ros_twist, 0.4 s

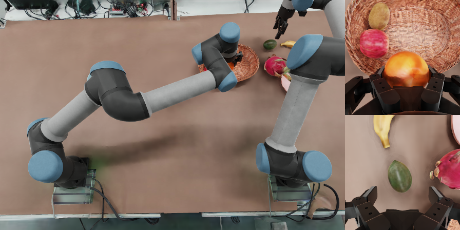R 749 -554 120, -21 3 -98, -97 15 21, 85. L 507 -247 156, 13 -18 -97, 19 -96 20, 64. Camera -101 4 1053, 36 3 -93, 0 -100 -3

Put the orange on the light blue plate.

right_twist: {linear: {x: 0.000, y: 0.000, z: 0.000}, angular: {x: 0.00, y: 0.00, z: 0.00}}
right_gripper: {position: 0.085}
left_twist: {linear: {x: 0.105, y: 0.145, z: -0.014}, angular: {x: 0.00, y: 0.01, z: 0.00}}
left_gripper: {position: 0.024}
